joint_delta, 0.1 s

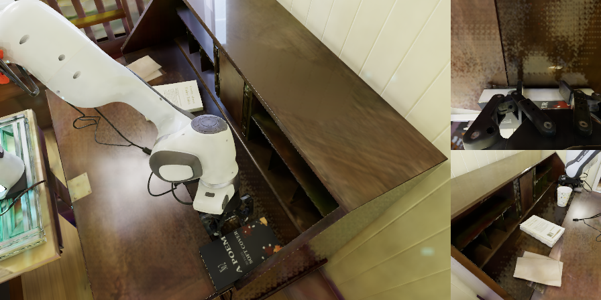R joints -20 45 -19 -95 -8 150 63, 558 -476 5, -1 -35 -94, 100 1 -2, 64. Camera 435 -695 778, 24 50 -84, 90 -43 0

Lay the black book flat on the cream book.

R485471502518503470472499
